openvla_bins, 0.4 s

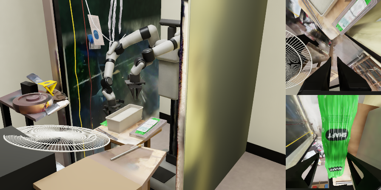R -200 155 2032, 9 96 27, 81 8 -57, 77. L -42 11 1616, 0 94 34, 97 -9 24, 16. Camera 853, 0 -94 -34

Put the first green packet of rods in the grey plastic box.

128 128 128 128 128 128 222 128 128 128 128 128 128 47
